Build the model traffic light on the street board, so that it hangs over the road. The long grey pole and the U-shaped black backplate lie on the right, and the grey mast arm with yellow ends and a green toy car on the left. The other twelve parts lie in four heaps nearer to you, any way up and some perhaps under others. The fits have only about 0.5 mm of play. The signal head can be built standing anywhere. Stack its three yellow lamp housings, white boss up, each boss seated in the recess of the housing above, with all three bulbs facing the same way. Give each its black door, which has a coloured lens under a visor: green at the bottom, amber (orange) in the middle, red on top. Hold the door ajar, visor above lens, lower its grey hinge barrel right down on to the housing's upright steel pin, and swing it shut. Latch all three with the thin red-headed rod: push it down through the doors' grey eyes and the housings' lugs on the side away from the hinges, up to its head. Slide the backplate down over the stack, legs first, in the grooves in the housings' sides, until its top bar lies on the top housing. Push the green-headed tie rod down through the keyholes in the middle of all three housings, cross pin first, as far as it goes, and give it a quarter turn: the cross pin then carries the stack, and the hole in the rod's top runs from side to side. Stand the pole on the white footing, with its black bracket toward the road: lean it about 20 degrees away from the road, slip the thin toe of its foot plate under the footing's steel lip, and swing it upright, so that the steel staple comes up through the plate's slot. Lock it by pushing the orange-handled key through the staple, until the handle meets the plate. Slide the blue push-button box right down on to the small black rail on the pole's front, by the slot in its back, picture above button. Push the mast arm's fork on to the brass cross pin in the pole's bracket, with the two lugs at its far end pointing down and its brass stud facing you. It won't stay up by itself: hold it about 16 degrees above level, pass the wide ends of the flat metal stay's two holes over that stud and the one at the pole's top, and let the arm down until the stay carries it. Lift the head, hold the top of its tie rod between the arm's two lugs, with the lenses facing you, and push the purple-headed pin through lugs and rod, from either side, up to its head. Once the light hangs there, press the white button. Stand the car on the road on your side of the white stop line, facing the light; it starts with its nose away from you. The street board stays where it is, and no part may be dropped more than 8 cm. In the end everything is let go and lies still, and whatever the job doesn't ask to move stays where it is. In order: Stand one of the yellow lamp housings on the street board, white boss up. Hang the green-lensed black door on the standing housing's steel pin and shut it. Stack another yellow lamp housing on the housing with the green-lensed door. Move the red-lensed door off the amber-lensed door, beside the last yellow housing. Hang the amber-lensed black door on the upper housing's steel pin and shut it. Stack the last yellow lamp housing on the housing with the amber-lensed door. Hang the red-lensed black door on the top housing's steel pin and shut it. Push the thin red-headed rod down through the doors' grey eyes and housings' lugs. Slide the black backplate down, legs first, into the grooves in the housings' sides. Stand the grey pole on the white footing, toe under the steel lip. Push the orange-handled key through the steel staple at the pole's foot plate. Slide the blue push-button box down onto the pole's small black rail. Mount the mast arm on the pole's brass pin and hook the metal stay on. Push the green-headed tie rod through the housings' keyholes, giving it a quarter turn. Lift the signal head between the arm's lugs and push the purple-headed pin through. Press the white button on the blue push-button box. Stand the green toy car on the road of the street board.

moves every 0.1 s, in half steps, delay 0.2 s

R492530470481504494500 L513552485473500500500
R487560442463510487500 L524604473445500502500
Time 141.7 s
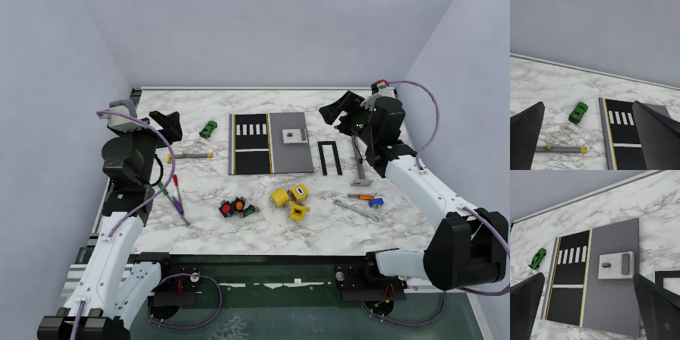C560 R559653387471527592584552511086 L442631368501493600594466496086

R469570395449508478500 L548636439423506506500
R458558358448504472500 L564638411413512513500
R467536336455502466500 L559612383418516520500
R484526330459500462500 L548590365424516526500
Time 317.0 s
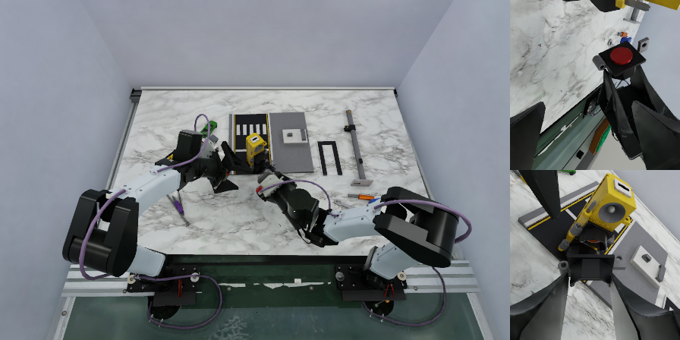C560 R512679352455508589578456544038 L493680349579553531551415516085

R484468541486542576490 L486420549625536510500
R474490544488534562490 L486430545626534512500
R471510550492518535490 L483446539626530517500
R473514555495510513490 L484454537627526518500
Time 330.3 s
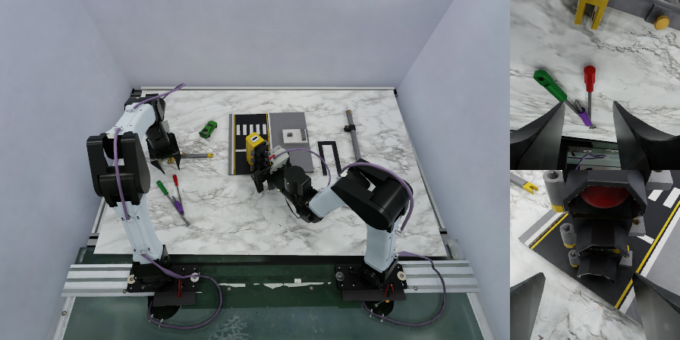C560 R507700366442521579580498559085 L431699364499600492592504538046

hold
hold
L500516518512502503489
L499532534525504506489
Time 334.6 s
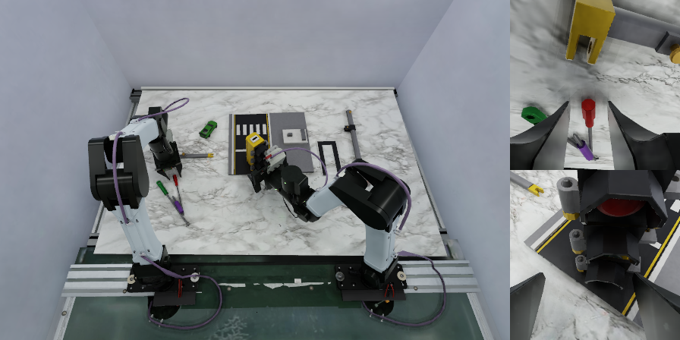C560 R505700366441521578580498561085 L431710365499600503593499536035

L500500491
L499500489
L499500489
R500502504 L500500487
R500502509 L502500486
R499502512 L502500486
R498504514498502501500 L502500486
R495502518 L502500486
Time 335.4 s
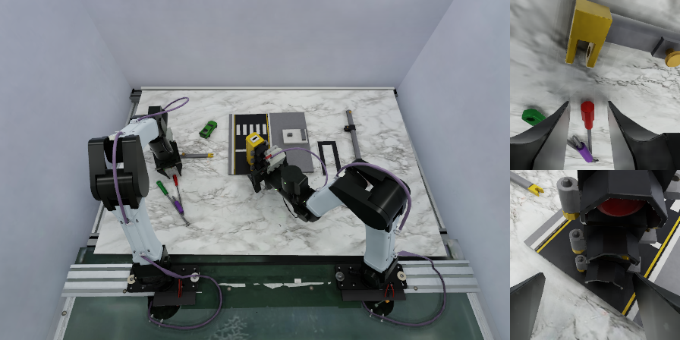C560 R505700366441522578580498561085 L431710365499600504593499536035

R493496521 L502500486
R492490524 L502500486
R493488526 L502500486
R495490522 L501500488
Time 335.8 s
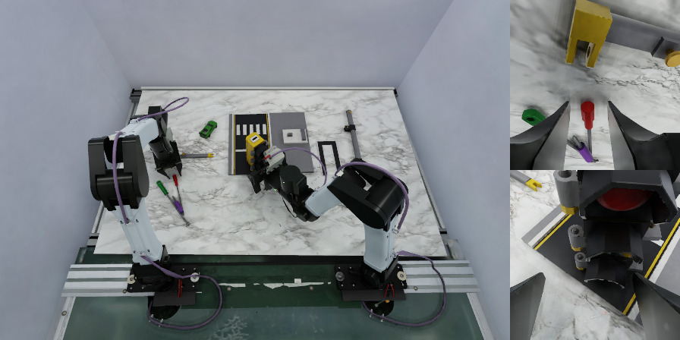C560 R504701366441523578580498561085 L431710365499600504593499536035

R495492518 L501500488
R496494515 L501502488
R496492515 L502502490
R496492515 L501500493
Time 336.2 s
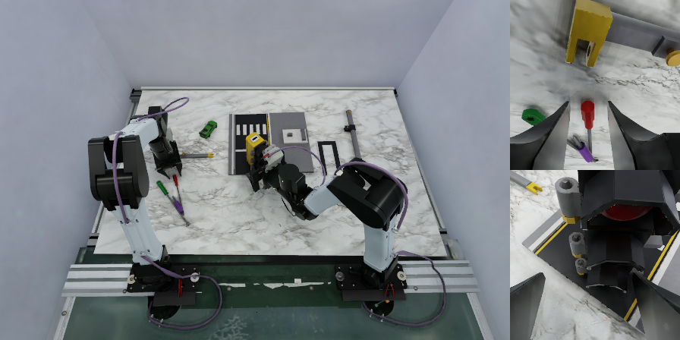C560 R503701367441523578580498561085 L431710365499600504593499536035

R496492515 L502500495
R497492512 L500500496
R500496509
R502498504
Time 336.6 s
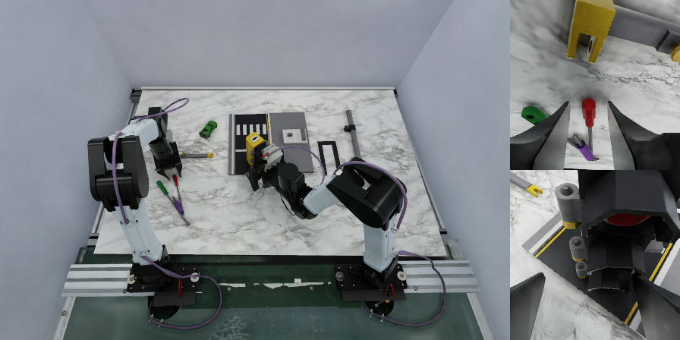C560 R503701368441522578580498561085 L431710364499600503593500536035

hold
hold
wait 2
L501500502502500499465
L501500502502500499465
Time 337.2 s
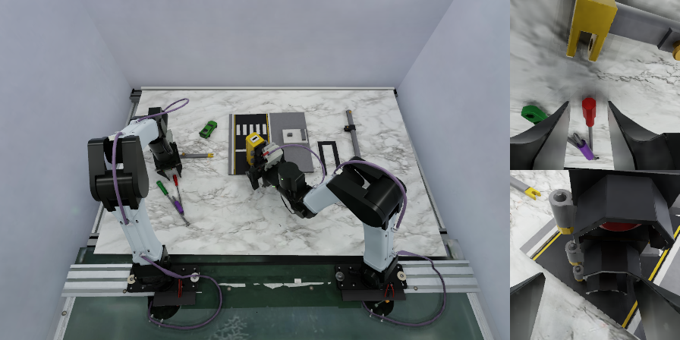C560 R503701369441522578580498560085 L431710364499600503593500536035

L501500502502500499478
L498502505503500501488
L498502505503500501488
L500502504503500501488
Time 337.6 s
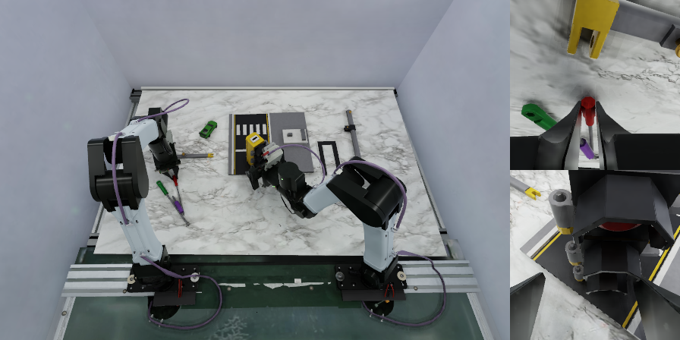C560 R503701368441522578580499560085 L431710363499600502593500536012

L495496504496500500490
L490490507491500500490
L486486522491500500490
L481488538493500499490
L480484536493500499490
L482478527490502498490
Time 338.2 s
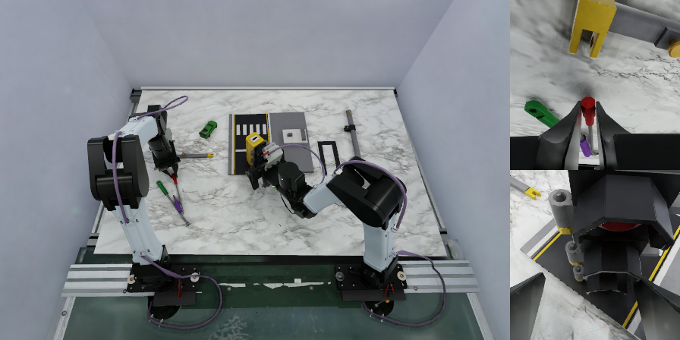C560 R503700369441522578580499560085 L430708366499600502593500537012

L486460513491502500490
L492446506491504500490
L494440510496504500490
L493438517500504500490
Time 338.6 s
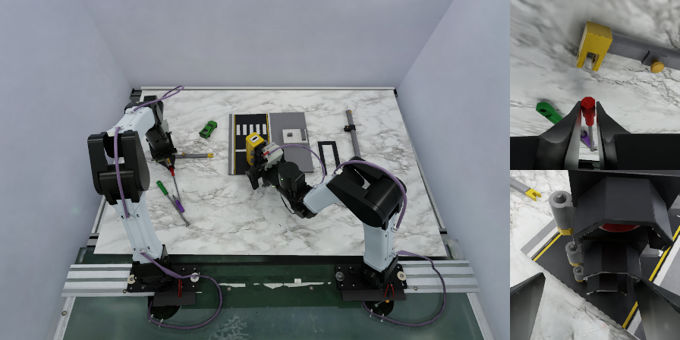C560 R503700369441522578580499560085 L428703371499600501592500538013

L492456515
L493476508
L493492499
L493496499
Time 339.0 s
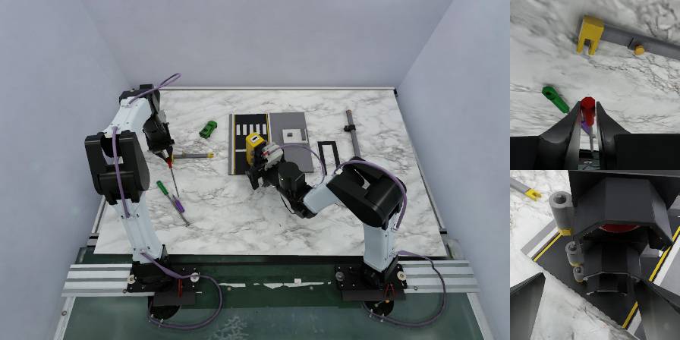C560 R503700369441522578580499560085 L428696373499600503593500538013

L493498503
L494498505
L495498507
L496502506
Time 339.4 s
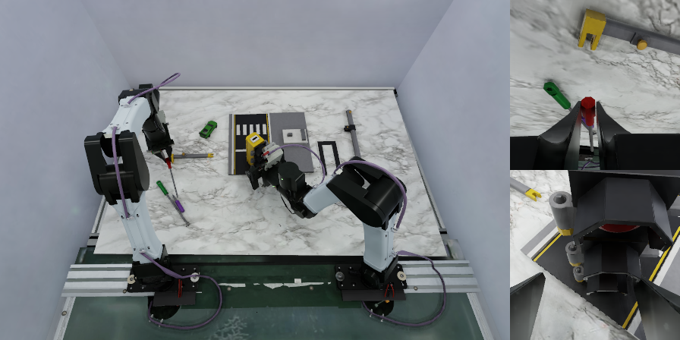C560 R503700369441522578580499560085 L428695372499600501593500537013

L499506503
L499506498
L501504497
hold
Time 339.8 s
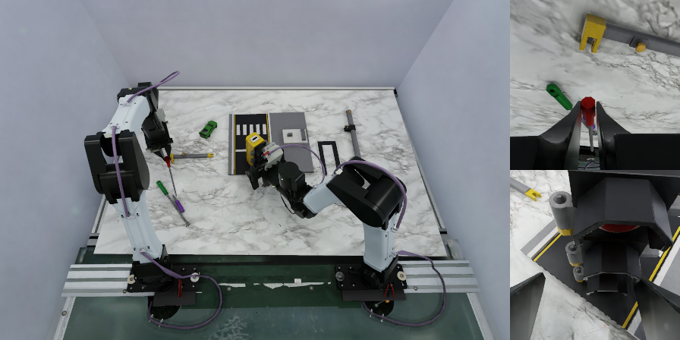C560 R503700369441522578580499560085 L427695373499600501593500536013

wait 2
R509498487496496497500
R517496476494490496500
R519478475493490495500
R521454479493492495500
R508422489501496502500 L509470487498502501490
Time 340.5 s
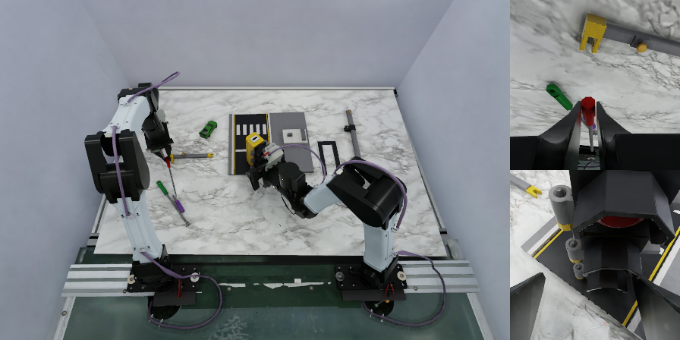C560 R505702367440525576579499562085 L427695373499600501593500536013

R502412495507496505500 L517440476496506500490
R499444498 L537394484508512503490
R496472502 L554352501526518503490
R494486505 L576324519545526505490
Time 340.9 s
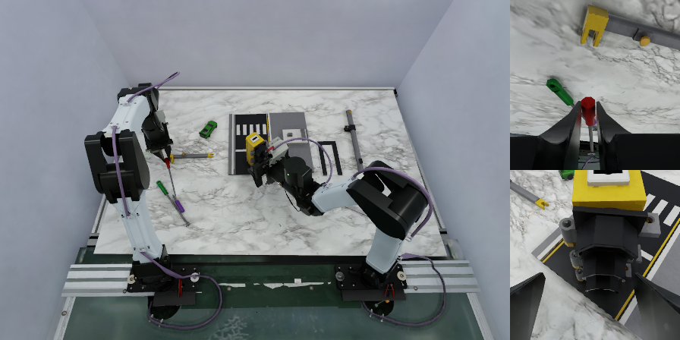C560 R505691367439521576578500562085 L427692371499600498593501536013

R491484509 L593312526558532505490
R488480512 L603318530567536505490
R486480513 L606332531569538504490
R489486510 L614340538574538502490
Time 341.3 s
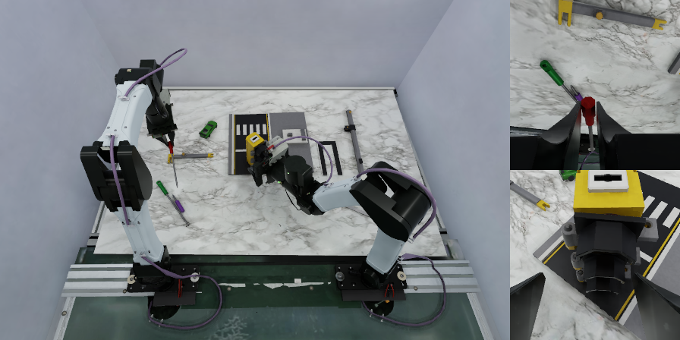C560 R505690367439522576578500563085 L440668375498598522597497523013

R492492506 L621336552582540500490
R505496491495498494500 L634328561593542495490
R515494480491496491500 L645316565602542490490
R515472480492496493500 L655308563609544482490
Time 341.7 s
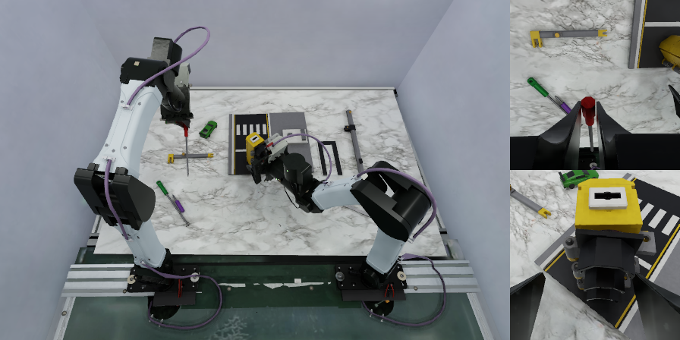C560 R504689368439521576578500563085 L458648378505587550600494501013

R512440483496496495500 L660306555614544478490
R507420492503498501500 L655336540606542475490
R502414499506498504500 L653358530598540472490
R494434505506498504500 L631390523583534473490
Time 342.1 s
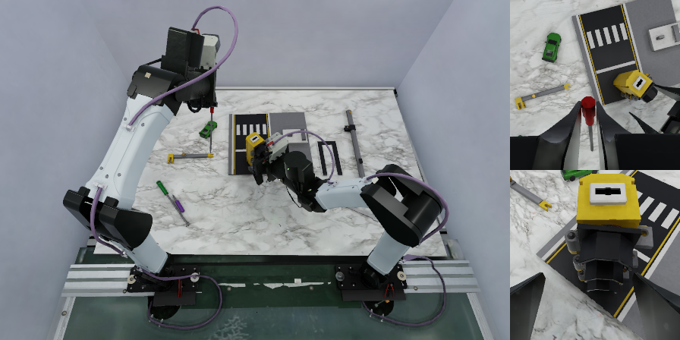C560 R506686366439525575578500563085 L480628382526557578596492474013

R493454508 L613406516572530474490
R493468508 L590420512563524474490
R491474509 L579424506558522474490
R490474512 L569430500552520475490
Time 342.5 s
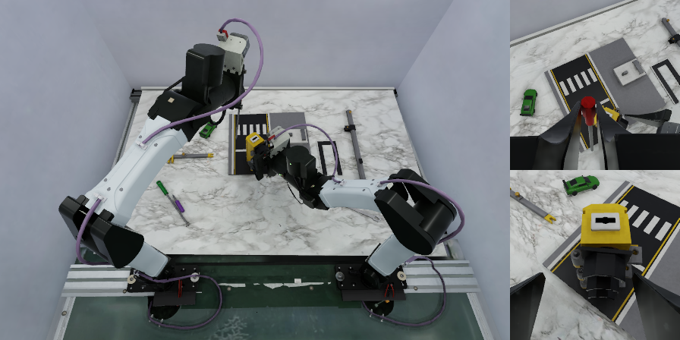C560 R505681367439523575578500563085 L497625383541535584591495458013

R488476512 L564432495549518476490
R491484509 L559434494542518477490
R494490505 L553438490539516479490
R503492488502496499500 L547444491537516480490
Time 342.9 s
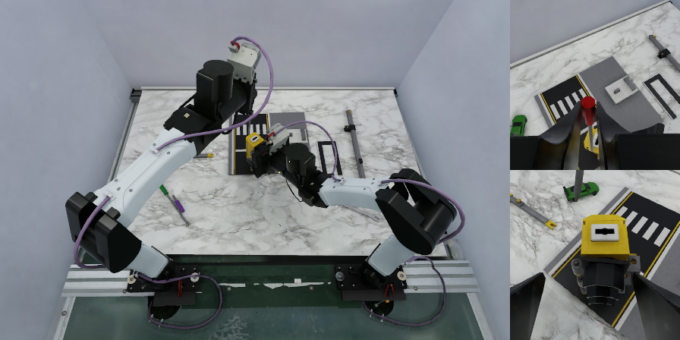C560 R504678368438521576578500563085 L504628384547523585588497452013

R511490472503494501500 L542456491533514482490
R524478453507486505500 L539462488529514482490
R537466433514480511500 L536462487525514483490
R556462437526472516500 L533458486525514483490
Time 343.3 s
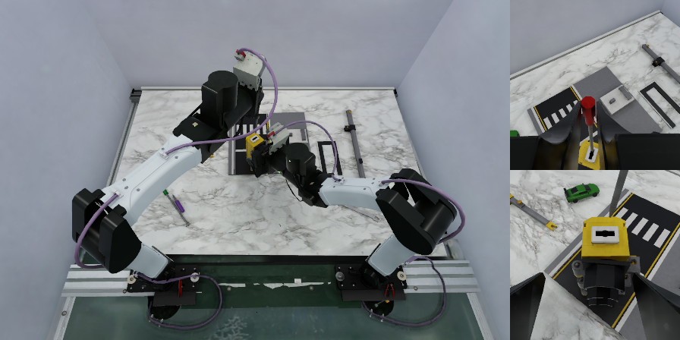C560 R505679366438523575577500564085 L508630385550516585586497450013

R569466451534466519500 L533460486525512483490
R583508475522480509500 L533464486524512486490
R585542488508492498500 L533468486524512486490
R548524488507494497500 L529470486523512487490
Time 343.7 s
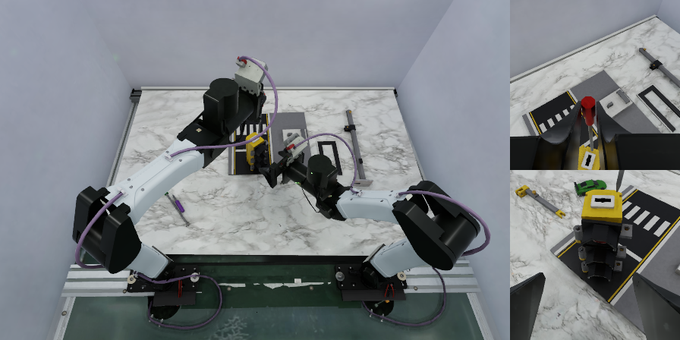C560 R518681360431514571572502570085 L509632385552512585585497448013

R518506487508492498500 L527474487523512487490
R497496486508490498500 L526480485519512489490
R496498487505492497500 L523480484518510487490
R498504487503494496500 L521482483516510488490
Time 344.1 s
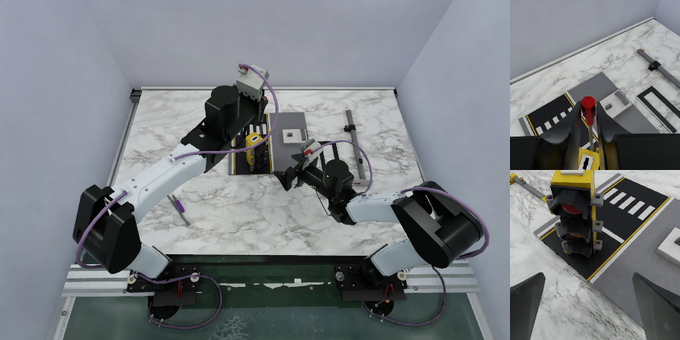C560 R524683360431513571571501570085 L510635384553510584585498447013

R498506487503494496500 L516486483515510490490
R501506488503496496500 L513490480514508491490
R501502493 L510496480512508492490
L509486482512508492490
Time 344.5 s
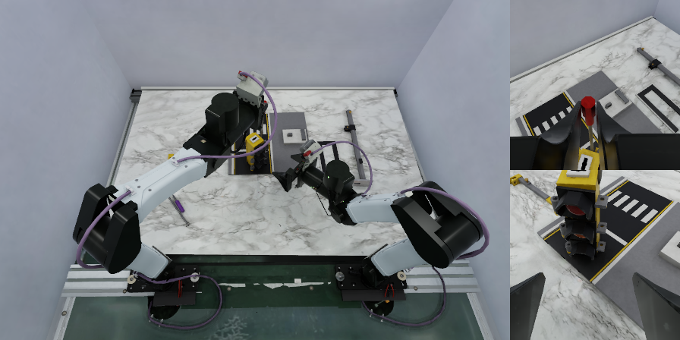C560 R524684359429513569570500571085 L510639384554509584584498446013

R500496500 L512470483514508491490
R500496500 L513456485515508490490
R500496500 L514452487514508489490
L514452487514508489490
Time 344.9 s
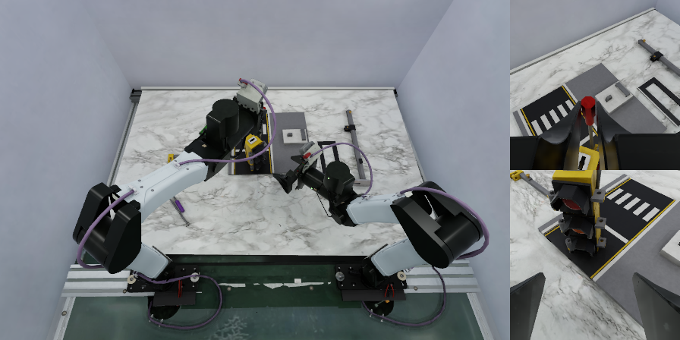C560 R524684358429513569569499572085 L510643383554511584584498446013

L514454487514508489490
L512456488515508490490
L510462488512506492490
L507472492508504494490
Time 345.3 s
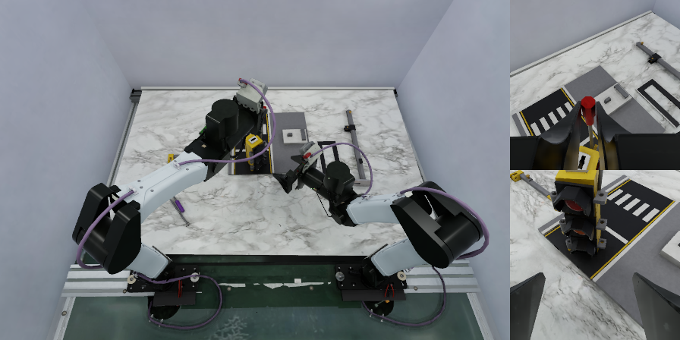C560 R524684358429513569569499572085 L510641382555508583583498445013

L505486497
hold
L501506502
L501508502
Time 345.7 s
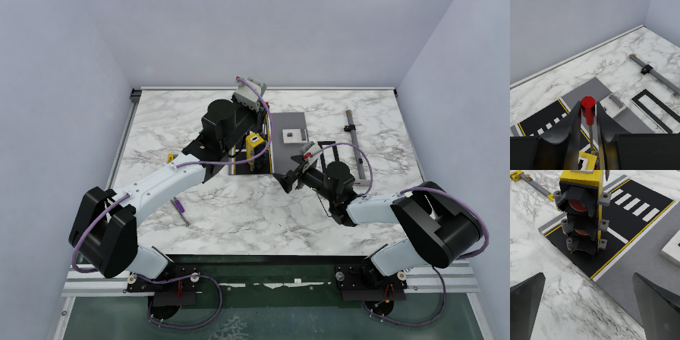C560 R524684358429513569569499572085 L511636381557502582582497443013

L501508502
L501508502
L501506502
L501506502
L501506502
L499506503
L499506503
L502506495
L505506488500498500490
L506510486
L505516487
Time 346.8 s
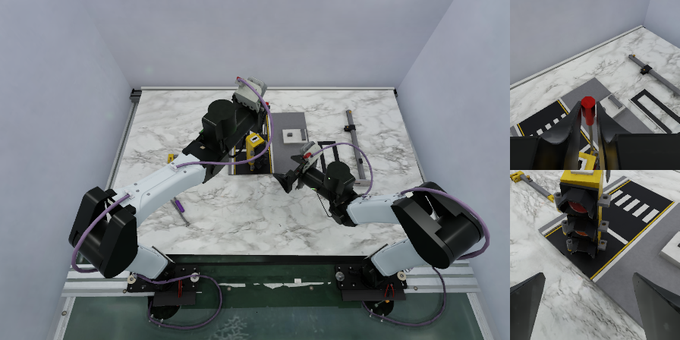C560 R524684358429513569569499572085 L512636380558502582582497442013

L497520493
L493518499502496499490
L492510502
L494510501
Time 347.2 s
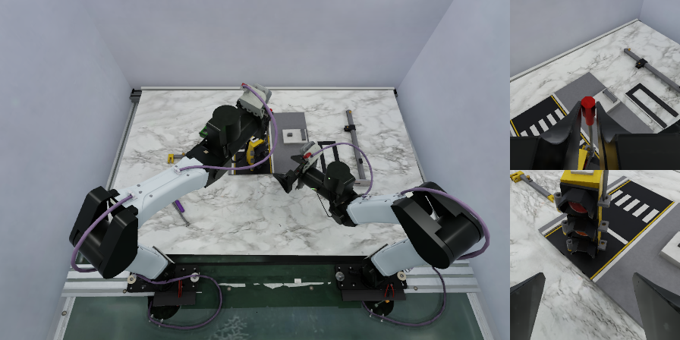C560 R524684358429513569569499572085 L513640378558503581581497442013

L491510504
L486510509
L485510510
L484510512
